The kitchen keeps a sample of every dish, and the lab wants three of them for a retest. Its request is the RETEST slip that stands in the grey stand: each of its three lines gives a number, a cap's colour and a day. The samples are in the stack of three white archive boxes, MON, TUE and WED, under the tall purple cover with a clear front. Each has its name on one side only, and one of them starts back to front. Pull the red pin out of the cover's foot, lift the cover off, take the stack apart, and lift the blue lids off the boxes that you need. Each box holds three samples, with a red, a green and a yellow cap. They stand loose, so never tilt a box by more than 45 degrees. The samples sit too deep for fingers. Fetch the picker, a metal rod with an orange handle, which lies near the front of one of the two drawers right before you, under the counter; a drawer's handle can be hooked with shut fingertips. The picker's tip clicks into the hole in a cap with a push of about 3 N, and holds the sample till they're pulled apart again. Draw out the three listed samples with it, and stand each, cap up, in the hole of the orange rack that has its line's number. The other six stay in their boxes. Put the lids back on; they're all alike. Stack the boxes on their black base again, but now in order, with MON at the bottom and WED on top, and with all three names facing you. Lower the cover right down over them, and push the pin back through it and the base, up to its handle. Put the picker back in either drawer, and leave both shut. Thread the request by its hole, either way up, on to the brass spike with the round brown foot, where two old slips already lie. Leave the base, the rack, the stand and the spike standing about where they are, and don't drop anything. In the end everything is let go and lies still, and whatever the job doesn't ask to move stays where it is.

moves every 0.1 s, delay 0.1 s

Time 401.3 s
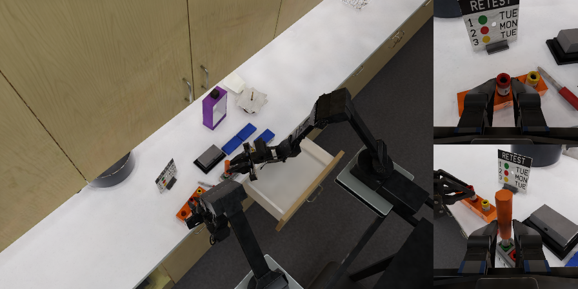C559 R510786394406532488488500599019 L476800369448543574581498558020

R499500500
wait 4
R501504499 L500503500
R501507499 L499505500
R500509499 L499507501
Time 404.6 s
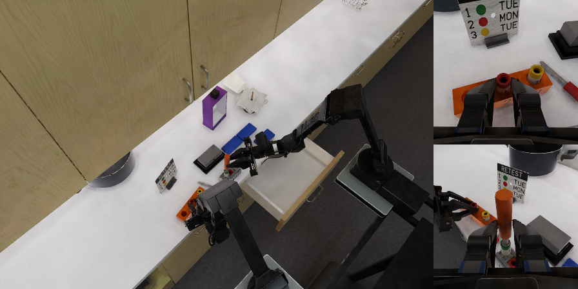C559 R510776394406532489488500599019 L476805369448543574582498558020

hold
hold
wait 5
R492493497 L500499500500500500514
R484486493 L500499500500500501513
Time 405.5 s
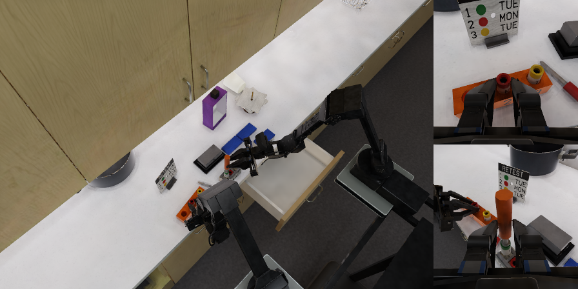C559 R510776394406533489488500599019 L476805369448543574582498558022

R460487479500499500490 L501500500500500500510
R440491468501498500490
R443497468 L504493495
R458504475500498498490 L507486492
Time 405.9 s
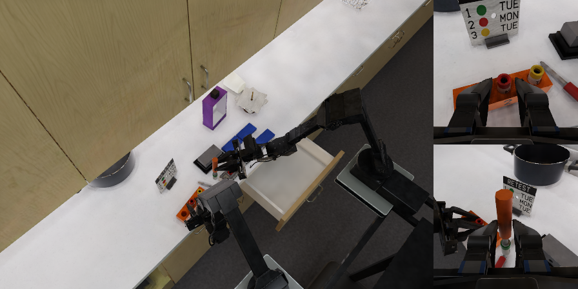C559 R494771385406532487486499599019 L476805369448543574581498558032

R476505490 L510474489501502499506
R488505499 L513465487502504499506
R495505502 L512463493504512496500
R496505502 L510465499506519493500
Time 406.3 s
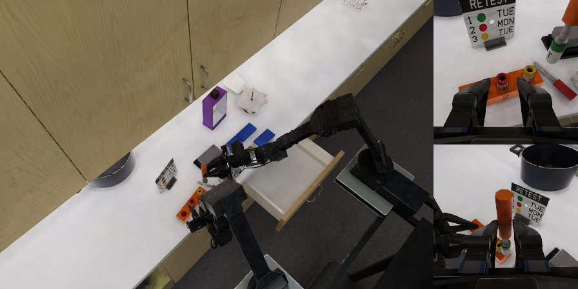C559 R489772382407533487486500599019 L481795366454543578585495552037

R497504501 L507468502505525495500
R497504501 L508470505503529498500
R498503501 L511477509500533504500
R498501501 L512482513499537508500
